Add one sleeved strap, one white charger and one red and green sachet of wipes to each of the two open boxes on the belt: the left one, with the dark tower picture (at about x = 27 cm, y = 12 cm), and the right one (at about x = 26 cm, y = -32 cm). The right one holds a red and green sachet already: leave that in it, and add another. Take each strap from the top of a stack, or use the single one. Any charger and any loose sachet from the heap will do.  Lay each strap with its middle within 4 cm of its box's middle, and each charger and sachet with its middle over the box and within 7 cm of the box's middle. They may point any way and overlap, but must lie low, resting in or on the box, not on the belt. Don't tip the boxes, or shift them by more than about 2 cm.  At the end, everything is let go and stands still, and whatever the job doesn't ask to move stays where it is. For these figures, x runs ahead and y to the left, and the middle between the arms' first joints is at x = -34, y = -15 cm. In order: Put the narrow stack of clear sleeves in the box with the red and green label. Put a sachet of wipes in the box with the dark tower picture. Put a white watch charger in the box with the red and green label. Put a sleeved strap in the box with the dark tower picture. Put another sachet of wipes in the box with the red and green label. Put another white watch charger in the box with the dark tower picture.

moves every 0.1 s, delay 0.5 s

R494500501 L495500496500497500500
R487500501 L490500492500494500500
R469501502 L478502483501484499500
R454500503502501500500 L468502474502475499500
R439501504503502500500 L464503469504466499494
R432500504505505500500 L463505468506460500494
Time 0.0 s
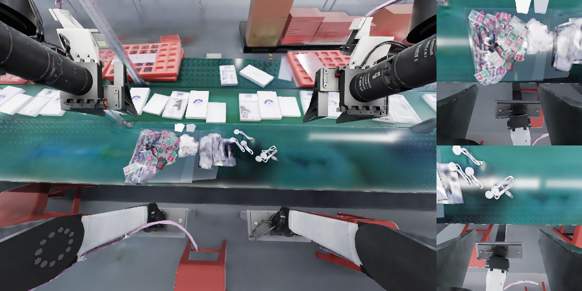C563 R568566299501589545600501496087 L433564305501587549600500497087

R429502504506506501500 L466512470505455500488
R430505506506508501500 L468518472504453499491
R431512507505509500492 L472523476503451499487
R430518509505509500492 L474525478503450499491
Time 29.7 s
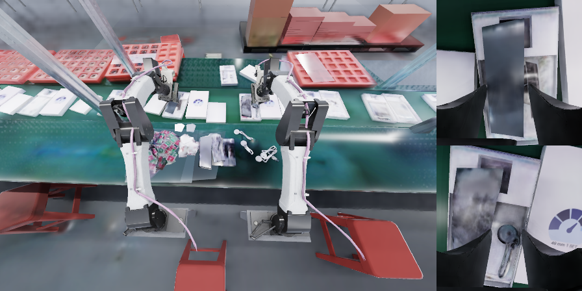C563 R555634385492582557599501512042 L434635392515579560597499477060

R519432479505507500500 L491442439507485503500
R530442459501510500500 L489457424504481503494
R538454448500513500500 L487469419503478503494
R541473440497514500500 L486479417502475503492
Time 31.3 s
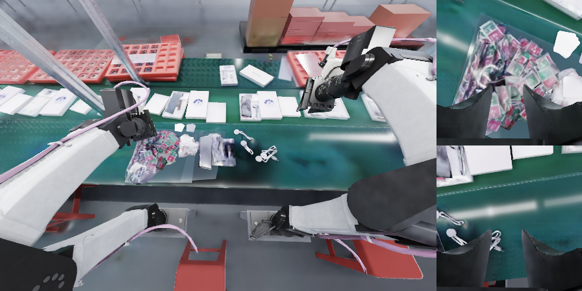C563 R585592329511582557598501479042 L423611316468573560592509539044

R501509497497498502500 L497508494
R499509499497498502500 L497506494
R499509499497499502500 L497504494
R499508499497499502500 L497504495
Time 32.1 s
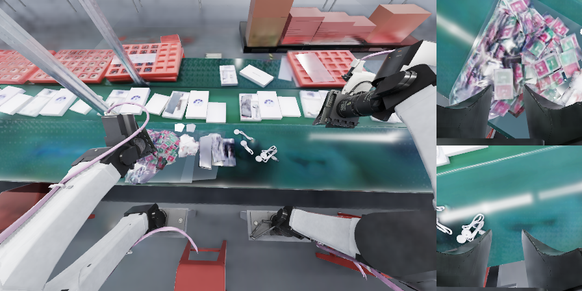C563 R594592314516582555596499474042 L421617303460571558587509549044

R500507501
R500506501
R500504501
R500502501
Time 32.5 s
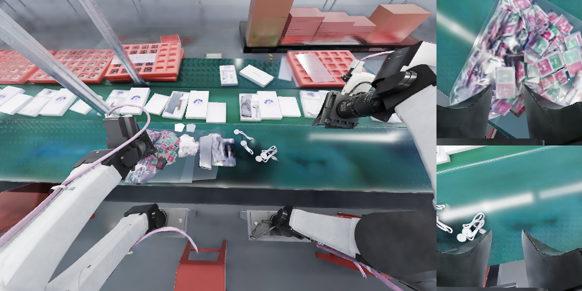C563 R593592314514582555597500474042 L421618302458570558586510550044

hold
hold
hold
L501503501497499502500
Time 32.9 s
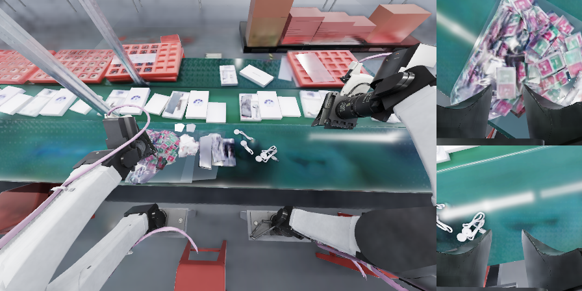C563 R593593314513583554597501475042 L421618302458570558586510550044

L500507502494499504500
L499514501489499507500
L497518501486499510500
L496516502491499508500
L494513503496499506500
L495507502499500503500
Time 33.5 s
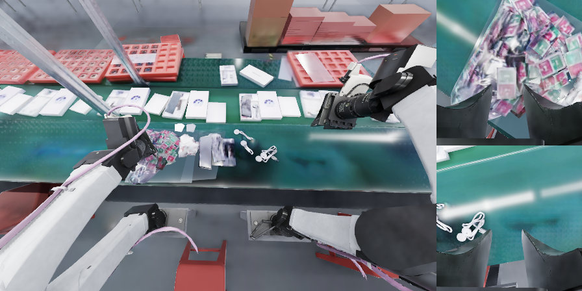C563 R593594314513583554597501475042 L421619302457571556585513550044

L498510496496501502500
L499508496496501501500
L499506498497501501500
L498506498497501501500
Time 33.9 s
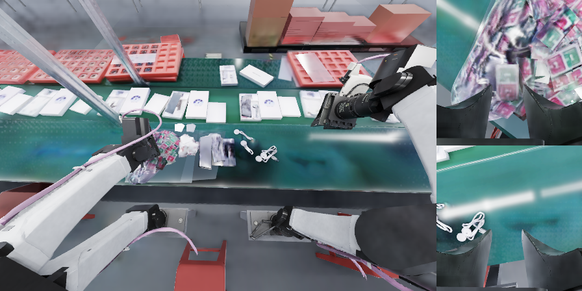C563 R593594314513583553597501475042 L420625302452573548584523549044

L498507498496501501500
L499507497496501501500
L499506498497501501500
L499504499
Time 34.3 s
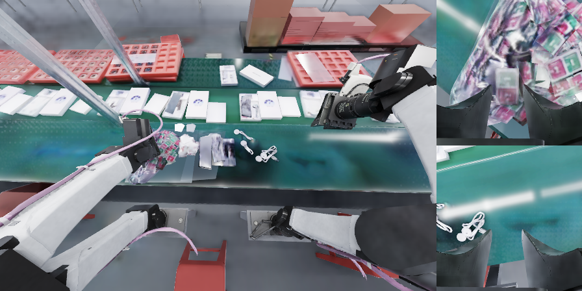C563 R593594314513583553597501475042 L420626302451572549583523550044

L499503499
L499503498
L499503498
L499502499
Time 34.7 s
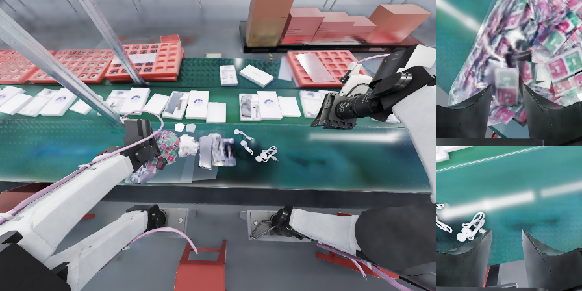C563 R593594314513583553597501475042 L420627302451572548584524549044

hold
hold
hold
hold
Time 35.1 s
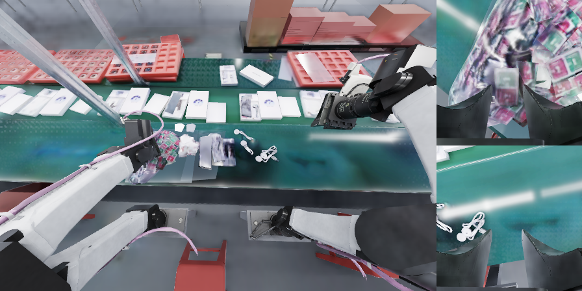C563 R593594314513583553597501475042 L420628302451572548584525549044

L500500500
hold
hold
hold
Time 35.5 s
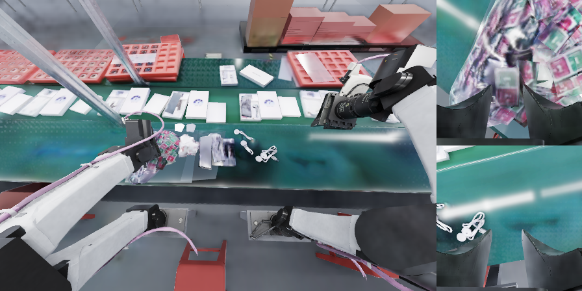C563 R593594314513583553597501475042 L419628301450573547584526548044

L500501500500500500482
L500501500500500500482
L500501500500500500490
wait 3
L500500500500500500506
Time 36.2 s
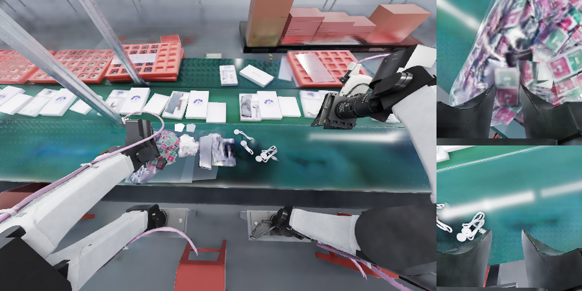C563 R593594314513583553597501475042 L419628301450573547584526548033

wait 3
L500493501503500500500
L500487503506500500500
L500479505510500501500
L500472507513500501500
L514470513510501500500
L528471518506502500500
L549472532506507498500
L562471545509510496500
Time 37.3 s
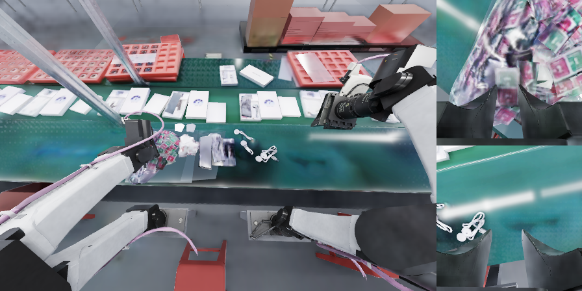C563 R593594314513583553597501475042 L419627302450572549584525549030

L570478547509514494500
L572483546508517493500
L574485546508521492500
L577486547507524491500
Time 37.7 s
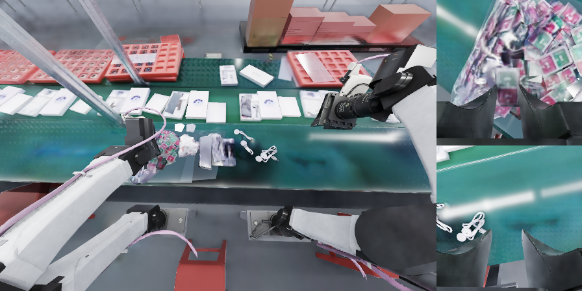C563 R593594314513583553597501475042 L425622304452569554586524545030

L581488546506529490500
L583491545504532491500
L584493543503534492500
L586494542503535492500
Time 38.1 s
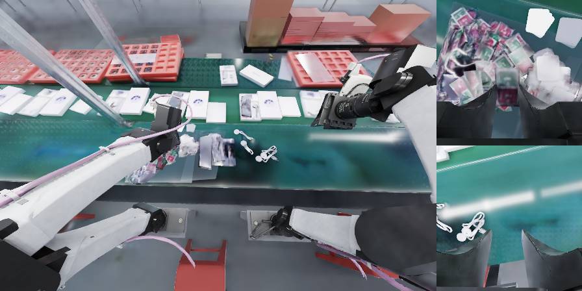C563 R593594314513583553597501475042 L450618318468567567594518527030

L587494542503535492500
L588493541503535492500
L589494541503533492500
L590494540504531493500
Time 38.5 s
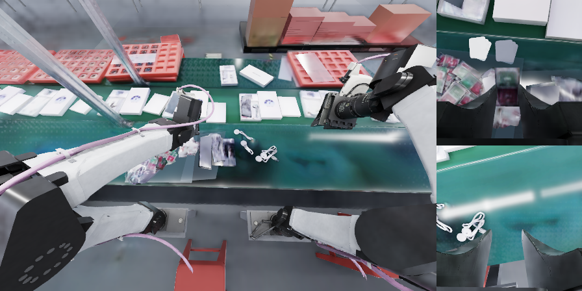C563 R594594314513583554597501475042 L471617331490564576599510505030

L589495540503525493500
L588496540503521494500
L584498539502514495500
L579502538501509496500
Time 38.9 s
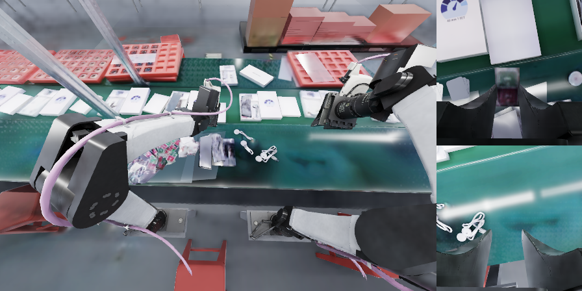C563 R594594314513583554597501475042 L498619346521562575596504471030

L566506533501506497500
L555509528500504497500
L537511520500503498500
L526511515500501497500
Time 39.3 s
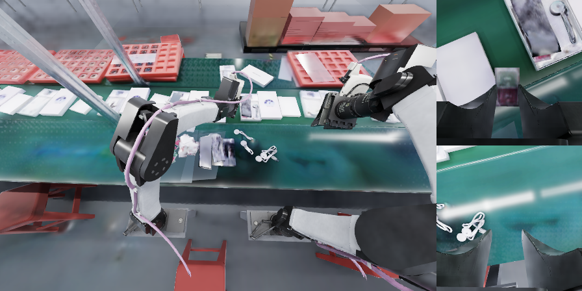C563 R594594314513583554597501475042 L521621359535560572589502455030

L516510506499501498500
L512508502
L510505499499501498500
L510502499
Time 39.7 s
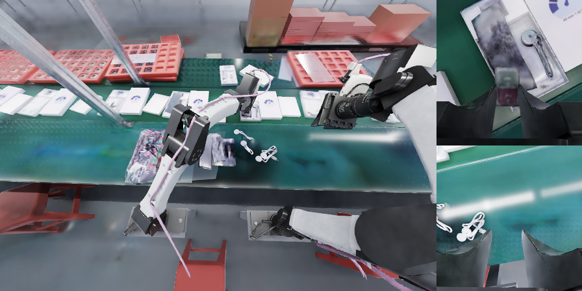C563 R594594314513583554597501475042 L540628369539562568586502449030

L510499499
L510498499
L510498499500501497514
L510498499500501497514
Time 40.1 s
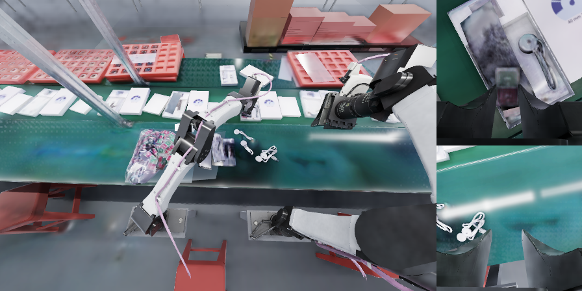C563 R594594314513583554597501475042 L543634372539563567586502449030

L510498499500501497510
L510498499
L509497499
L508496499
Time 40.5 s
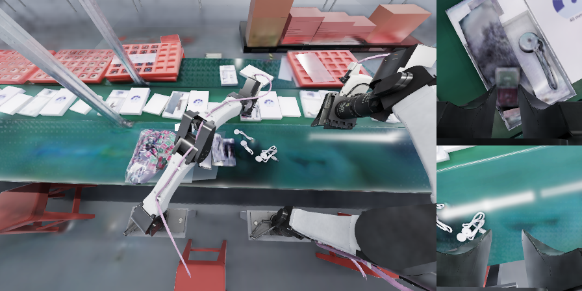C563 R594594314513583554597501475042 L543634372539563567586502449034

L505497498
L503499499
hold
hold
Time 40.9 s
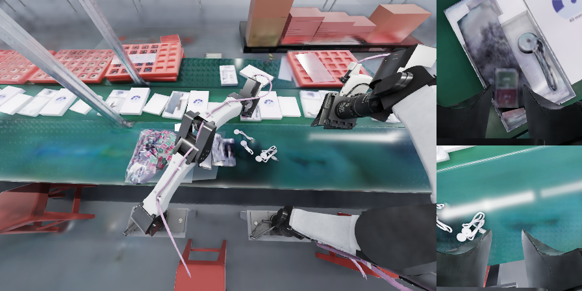C563 R594594314513583554597501475042 L544635372539563567586501449043

hold
L500485501502500499500
L501471503504500497500
L501464503505500497500
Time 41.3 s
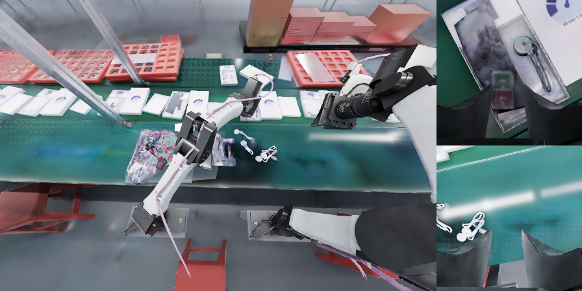C563 R594594314513583554597501475042 L545634371540562567586500448043

L501458504505500496500
L499445491503494497500
L496433478501489497500
L491429453498477497500
L486431434495467498500
L480449423492457499500
L476468423491451499500
L472491429492449500500
L472503436495450499500
L480511460501459497500
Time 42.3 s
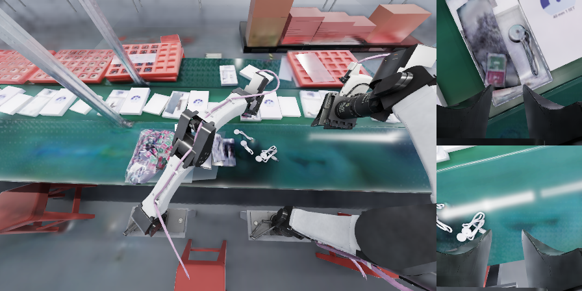C563 R594594314513583554597501475042 L544623357529570565592499461043

L485520479504468496500
L487516495505479497500
L487514501505487499500
L489505503505492501500
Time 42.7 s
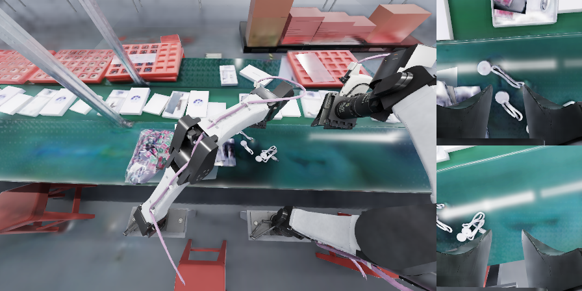C563 R594594314513583554597501475042 L537622328494583556600505502043

L487500501503495503500
L488496502503497503500
L488497502503498504500
L488496501503498504500
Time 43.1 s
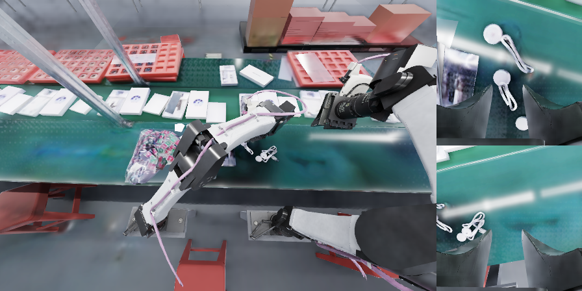C563 R594594314513583554597501475042 L536629322485583553597501525043

L488497501503499504500
L490495502502499503500
L495491502
L498489503
